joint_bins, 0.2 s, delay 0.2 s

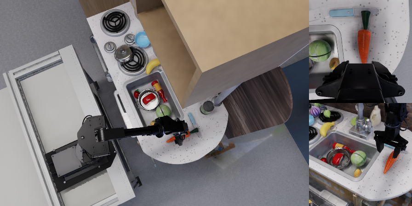R joints -13 13 19 -1 56 -9, 311 -74 142, 1 -4 -100, -5 -100 4, 41. Camera 202 -130 1060, 9 21 -97, 91 -41 0

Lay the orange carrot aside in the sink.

125 137 119 128 129 125 206
